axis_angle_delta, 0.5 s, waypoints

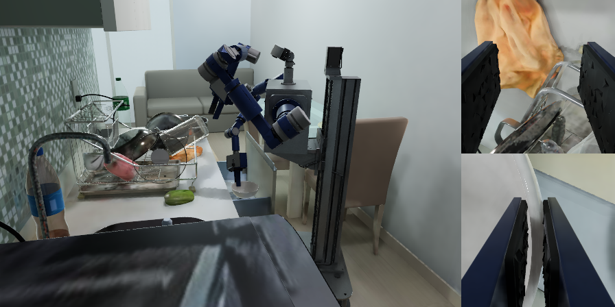R 243 -258 -253, -11 44 -89, 61 -68 -41, 6. L 321 15 216, 37 -10 -92, -57 76 -31, 38. Camera 37 1488 573, 13 -93 -34, -99 -14 0

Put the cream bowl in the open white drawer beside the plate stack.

right position: -0.6 0.1 -9.4; rotation: 0.04 0.14 0.99 3.0; gripper: 0.0
left position: 0.0 0.0 -0.1; rotation: -0.38 0.01 0.93 0.3; gripper: 3.8
